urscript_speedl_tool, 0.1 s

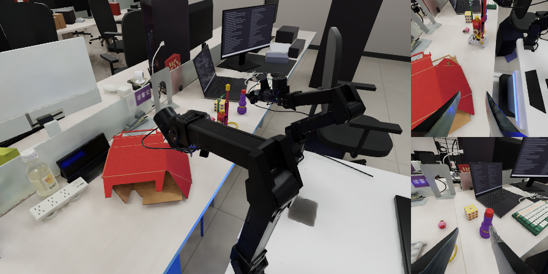R 225 523 1084, -60 25 76, 78 -3 62, 54. L -27 489 620, 22 67 71, 95 3 -32, 45. Camera 688, 0 59 81, 100 0 0

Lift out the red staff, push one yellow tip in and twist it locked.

speedl(in_tool([0.122, -0.157, -0.149, 0.46, -0.24, -0.18]), a=5) # right
rq_move(97) # right
speedl(in_tool([0.000, 0.000, 0.000, 0.00, 0.00, 0.00]), a=5) # left
rq_move(122) # left
